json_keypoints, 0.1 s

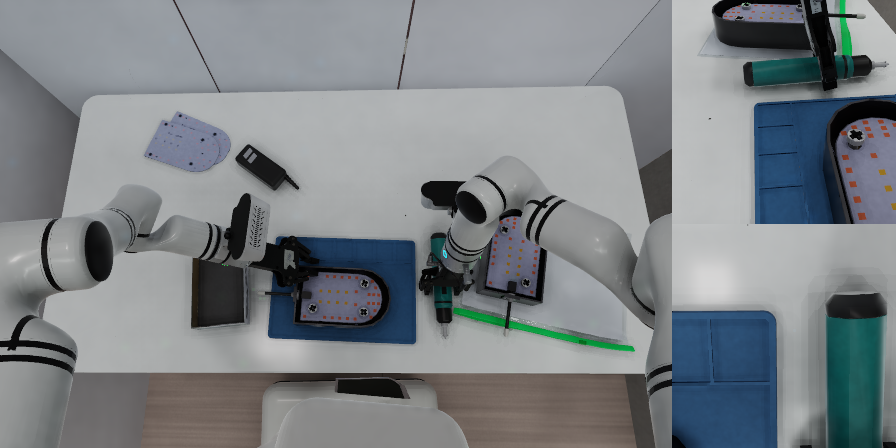R 280 -173 20, -23 0 -97, 1 -100 0, 49. L 311 74 52, -3 -71 -71, -100 4 0, 17. Camera 157 -2 852, 28 4 -96, 2 -100 -3
{"right": {"points": [306.8, -172.8, 136.7, 279.2, -138.5, 19.8, 279.8, -207.7, 19.9]}, "left": {"points": [314.7, 158.5, 136.9, 292.3, 74.6, 52.1, 329.2, 73.1, 51.9]}}

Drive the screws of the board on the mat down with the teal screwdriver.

{"right": {"points": [306.8, -172.8, 136.5, 279.2, -138.3, 19.6, 279.8, -207.9, 19.6]}, "left": {"points": [314.7, 158.6, 136.8, 292.8, 74.6, 51.9, 329.1, 73.2, 51.7]}}
